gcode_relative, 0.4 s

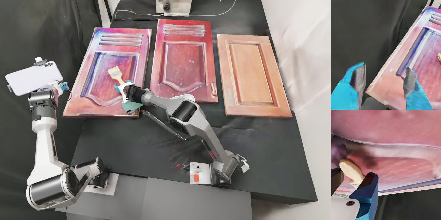R 466 206 44, 61 41 -68, -55 83 0, 45. L 338 444 208, 68 36 -63, 47 -88 1, 58. Camera -160 -35 883, 48 0 -88, -1 -100 -1

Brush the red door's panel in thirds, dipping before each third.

T1 G91 G1 X0.6 Y-0.2 Z0.0 A0.1 B-0.1 C0.1 S44.0
T2 G91 G1 X0.0 Y0.0 Z0.0 A0.0 B0.0 C0.0 S58.1
